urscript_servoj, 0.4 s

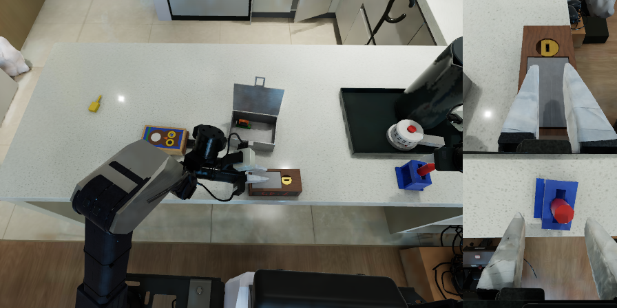R joints -15 101 -75 41 4 -15, 343 -397 136, 33 -1 -94, 2 -100 2, 46. L joints -29 122 -47 -43 -52 33, 308 6 83, 3 -94 -34, -100 -3 -1, 17. Camera 72 74 691, 43 2 -90, 4 -100 0
servoj([-0.2602, 1.7691, -1.3036, 0.7147, 0.0736, -0.2550]) # right
rq_move(137) # right
servoj([-0.5121, 2.1335, -0.8194, -0.7477, -0.9119, 0.5695]) # left
rq_move(211) # left

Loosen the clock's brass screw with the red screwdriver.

servoj([-0.3012, 1.7760, -1.2573, 0.6493, 0.0819, -0.2231]) # right
rq_move(138) # right
rq_move(213) # left
